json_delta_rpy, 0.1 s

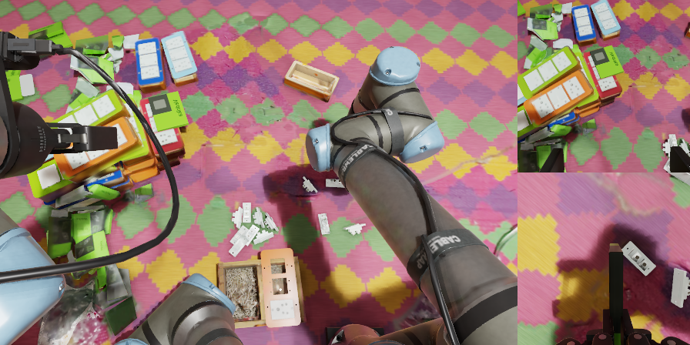R 504 -230 138, 0 0 -100, -67 75 0, 9. L 329 255 491, 50 2 -87, 2 -100 -2, 87. Camera 117 1 874, 39 1 -92, 1 -100 0

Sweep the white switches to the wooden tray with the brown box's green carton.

{"right": {"position": {"x": -0.6, "y": 1.3, "z": 0.1}, "grip": 0.00}}
